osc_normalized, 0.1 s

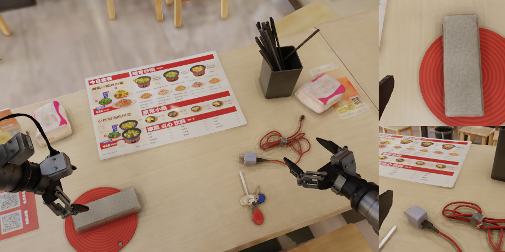R 416 -341 146, 92 23 -30, 24 -97 -1, 100. L 488 162 133, 6 -50 -86, -100 -8 -2, 100. Camera 62 59 959, 51 -18 -84, -33 -94 0

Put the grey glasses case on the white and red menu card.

[0.000, 0.000, 0.000, 0.000, 0.000, 0.000, -1.00, 0.000, 0.000, 0.000, 0.009, -0.001, -0.009, -1.00]
